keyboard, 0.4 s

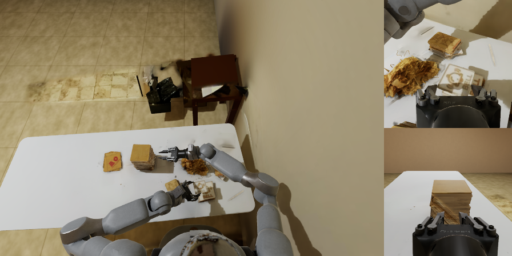R -179 1141 439, -95 31 7, 7 0 100, 30. L 42 1171 254, 58 72 39, 56 0 -83, 74. Camera 1274, 1 88 48, 100 -1 0

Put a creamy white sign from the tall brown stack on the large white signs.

R> x1 L> d25 f31 s1 x41
